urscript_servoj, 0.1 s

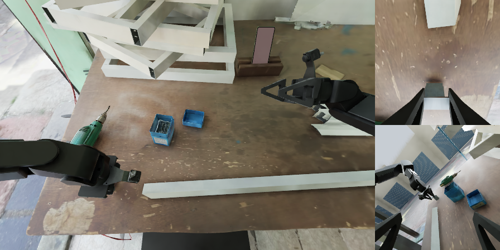R joints -43 49 71 -64 -126 69 47, 523 -203 210, 1 100 -1, 70 -1 -71, 99. L joints 56 -61 -108 120 38 -18 -59, 318 251 59, -2 0 -100, -100 6 2, 32. Torso joints 14. Base. Camera 217 25 560, 51 1 -86, 0 -100 -2
servoj([-0.7440, 0.8546, 1.2430, -1.1215, -2.2016, 1.2100, 0.8204]) # right
rq_move(3) # right
servoj([0.9810, -1.0634, -1.8843, 2.0883, 0.6628, -0.3146, -1.0359]) # left
rq_move(173) # left
set_torso([0.014])
set_base([0.000, 0.000, 0.0000])

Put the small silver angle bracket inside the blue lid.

rq_move(1) # right
servoj([0.9843, -1.0642, -1.8841, 2.0887, 0.6641, -0.3146, -1.0359]) # left
rq_move(198) # left
